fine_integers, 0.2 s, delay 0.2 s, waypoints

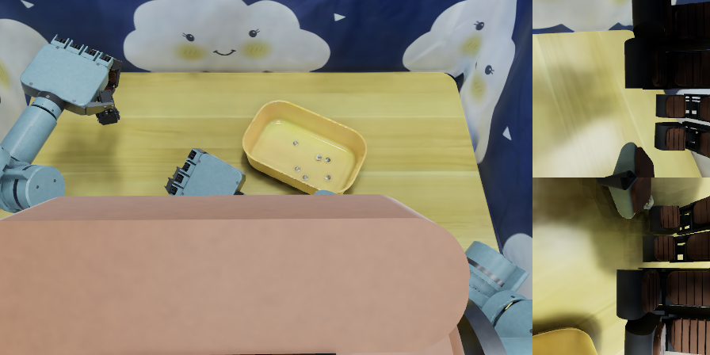R 386 112 5, 32 -11 -94, -78 -59 -20, 8, tips -70 -81 100, -70 -102 106, -44 -103 98, -14 -82 62, 5 -92 53. L 508 272 167, 2 16 -99, 100 9 4, 18, tips -72 83 100, -69 107 104, -47 120 105, -12 82 60, 8 91 52. Camera 8 -14 846, 44 -2 -90, -1 -100 1
38582,11249,488,-27063,13996,-5169,801,-6978,-8070,9986,-6991,-10153,10564,-4429,-10300,9780,-1410,-8164,6204,539,-9232,5344,50764,27245,16741,-20509,-22469,-2059,1800,-7159,8258,9985,-6913,10718,10413,-4733,12002,10494,-1209,8213,6029,828,9143,5237

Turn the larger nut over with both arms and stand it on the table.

38538,11199,972,-27153,14028,-5077,735,-6989,-8063,9998,-7002,-10181,10584,-4429,-10300,9781,-1409,-8144,6156,537,-9212,5285,50799,27198,16770,-20524,-22502,-1988,1936,-7116,8268,9960,-6915,10720,10412,-4679,11847,10415,-1212,8247,6106,829,9164,5297
